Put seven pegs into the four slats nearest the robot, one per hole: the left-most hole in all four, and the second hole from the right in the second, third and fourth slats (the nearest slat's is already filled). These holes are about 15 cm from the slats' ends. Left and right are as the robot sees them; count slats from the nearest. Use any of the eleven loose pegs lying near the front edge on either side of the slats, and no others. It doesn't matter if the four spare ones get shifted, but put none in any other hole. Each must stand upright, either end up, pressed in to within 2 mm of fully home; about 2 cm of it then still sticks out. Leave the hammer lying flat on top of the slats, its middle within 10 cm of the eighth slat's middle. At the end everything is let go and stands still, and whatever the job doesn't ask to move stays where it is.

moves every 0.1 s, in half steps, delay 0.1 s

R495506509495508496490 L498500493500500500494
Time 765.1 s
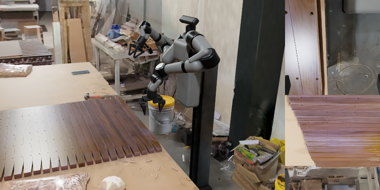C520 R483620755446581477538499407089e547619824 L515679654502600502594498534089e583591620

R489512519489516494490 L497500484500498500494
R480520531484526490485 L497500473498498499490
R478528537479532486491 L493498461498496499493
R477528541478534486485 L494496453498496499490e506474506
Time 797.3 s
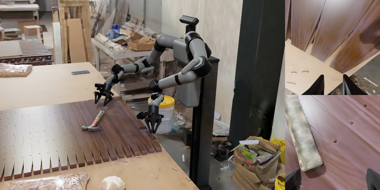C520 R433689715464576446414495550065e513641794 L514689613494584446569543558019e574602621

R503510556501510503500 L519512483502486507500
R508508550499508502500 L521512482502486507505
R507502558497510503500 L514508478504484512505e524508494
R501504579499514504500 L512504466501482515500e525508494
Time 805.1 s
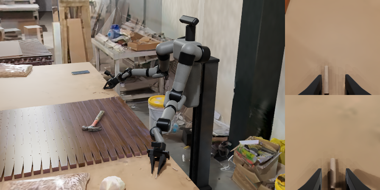C520 R424706845420557517520500598024e539656802 L514705545480557421403500524024e548655661

R499504497 L510508497
R499506497 L511512500
R499504497 L511506498499500497482
R501504496 L512502496498500499482e493494502
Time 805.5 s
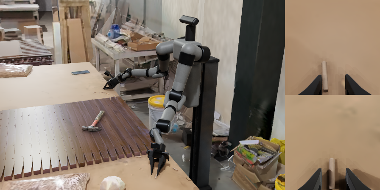C520 R424706845420557517520499598024e538656802 L514706545479557421403500525013e548655661

R501504496 L510502497498498499493e493494502
R501504496 L509502499
R501504496
R501504496 L504504499
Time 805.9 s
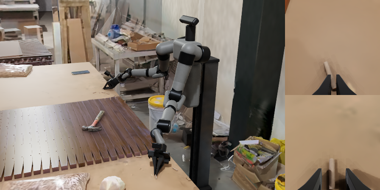C520 R424706845420557517520499598024e538656802 L515706544480557420403500525005e547655661

R501504496 L504502499501500498506
R501504496 L506502500
R501504496
hold
hold
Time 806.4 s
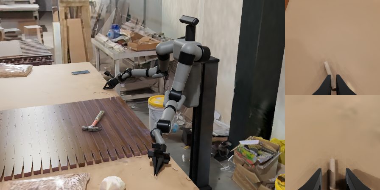C520 R424706845419557517520500598024e538656802 L515706544480557420403500525005e547655661

hold
R501506498
R501506498
R501508498
R503508499
R504510499
R504508501
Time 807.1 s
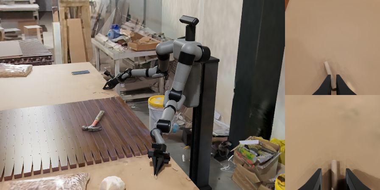C520 R423706845419557516520500598024e538656802 L515706544480557420403501525005e547655661

R502506501
R502504501
R502504501
R502504501
R502504501
R504504501
R504504501
R502504501
R502504501
R502502501
R504502501
R504502501
R502498501
R502498501500500500482
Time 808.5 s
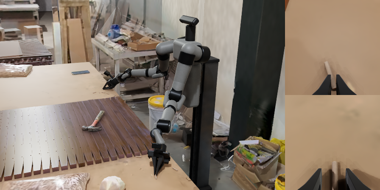C520 R423706845419556516520500598024e538656802 L515706544480557420403501525005e547655661

R502498501500500500482
R504498501500500500494
hold
hold
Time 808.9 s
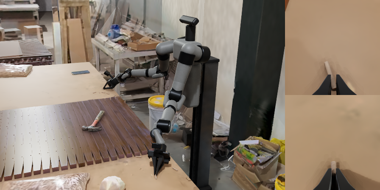C520 R423706844419556516519500598004e538656802 L515706544480557420403501525005e547655661

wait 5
R499498502 L500498500
R499496502 L500496500
R499496502500500500510 L498496499500500500514
R500496500502500501510 L498496499499500502509
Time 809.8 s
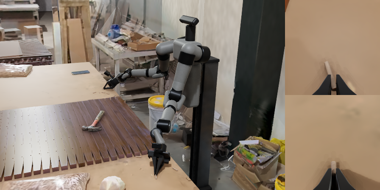C520 R424706845419557516520500598008e538656802 L515706544480557420403501525009e547655661

R498496499502500501506
R496498499
R496496499
R495496496
R501492496 L499496497
R508490496 L499496496
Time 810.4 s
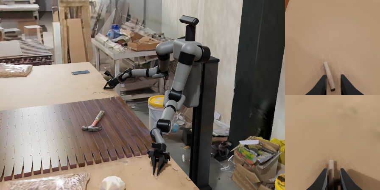C520 R424706844419557516519500598013e539656802 L515706544480557420403501525014e547655662

R511488500 L500496494
R502492505 L500496494
R494492506 L499496491
R489492507 L501498492e489488494
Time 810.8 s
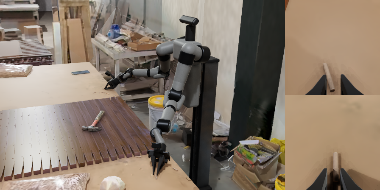C520 R426706844420558515518500598013e541657802 L515706544480557421403500525014e547654661

R491498507 L503500492e489488496
R494500504 L498496495
R500500500500500500500 L500500500
R500500500 L500500500
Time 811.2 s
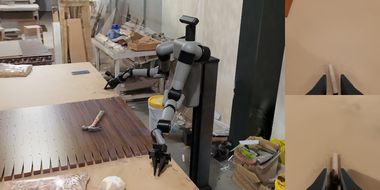C520 R426706844420558515519500598013e541657802 L516706543480557421403500525014e546653660

hold
R497496503
R497496503
R497492503501502504500
R497488503502504507500
R494488506502502507500 L500500500
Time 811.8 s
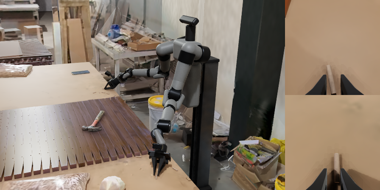C520 R426706843420558515519500598013e541657802 L516706543480557421403500525014e546653660

R492492510 L500502500
R490490511
R492494510
R492498504
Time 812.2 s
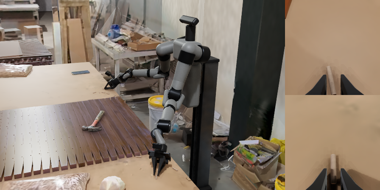C520 R425706844419556517520500598014e540657802 L516706543480557420403500525014e546653660

R493498502 L500502500
R495498502 L500502500
R496498501 L501502498e492492499
R496500501 Le490490498
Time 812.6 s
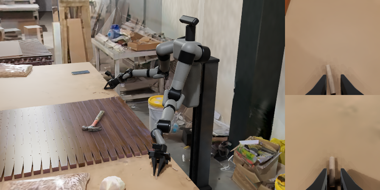C520 R425706845419556517520500598014e540657802 L516706543480557420403500525014e546653660

R496500501500500500492 L497500501500498500491
R496498501500500500492 L497500503500500500491
R499498504
R499498504
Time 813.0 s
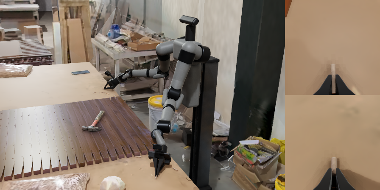C520 R424706844419556516520500598004e539657802 L516706543480557420403501524004e545652660

R499498504
R499498504
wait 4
R499490502 L500492500
R499482502502498501500 L500480500
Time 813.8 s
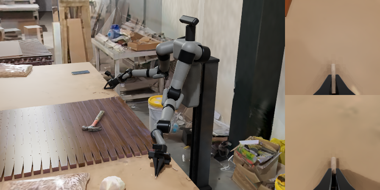C520 R424706845419556517520500598004e540656802 L516706543481557420403501524004e545652661

R502470494506492496500 L501464504497510490500
R502454488511486493500 L500454506496520482500
R502440482515482493500 L498458516496526477500
R505442474519480490500 L500472530496526475500
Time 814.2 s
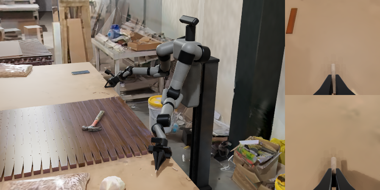C520 R426699843421559515513493599004e543655805 L516696544478557421407512535004e546655665

R514456462520478486500 L501480539495526473500
R518464456520476486500 L501484543495528473500
R520470452520474486500 L500490547497528473500
R522476451520476486500 L503494546497528473500
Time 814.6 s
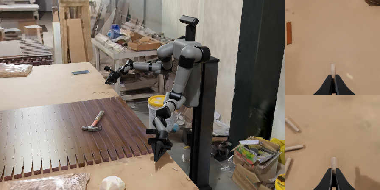C520 R429693836425565511498481598004e547651810 L515691551474558423417528549004e550661671

R522480446520476486500 L501496545495528473500
R520484444520474486500 L503494544493528472500
R520486444520474486500 L503496544493528472500e575534504
R520488444520476486500 L503498544496528471500e580530497
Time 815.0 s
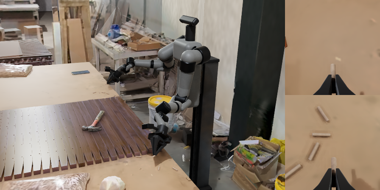C520 R434690826430571509479468593004e550647815 L514689561470560426435544562004e560668676

R521490442520476486500 L503500544494528470500
R521492442520474486500 L501496543493528472500
R519494441520474486500 L498500546495528473500
R519494441520476486500 L501500545493528472500
